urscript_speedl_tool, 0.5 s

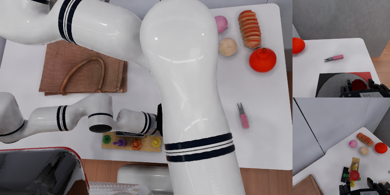R -120 503 310, 27 89 36, 79 0 -61, 46. L -2 728 81, 67 74 -4, -6 0 -100, 44. Camera 831, -21 94 26, 98 22 0

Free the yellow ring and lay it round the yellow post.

speedl(in_tool([0.001, 0.000, 0.033, 0.00, 0.00, 0.01]), a=5) # right
rq_move(33) # right
speedl(in_tool([0.000, 0.000, 0.000, 0.00, 0.00, 0.00]), a=5) # left
rq_move(40) # left
